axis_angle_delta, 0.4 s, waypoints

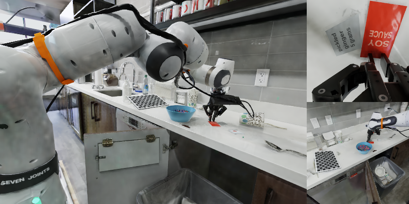R 825 -11 16, 15 18 -97, -78 63 0, 18. Camera 14 -430 290, 63 74 -21, 77 -64 3

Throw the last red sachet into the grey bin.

position: -1.1 -1.0 -0.3; rotation: -0.05 0.07 1.00 2.0; gripper: 1.8
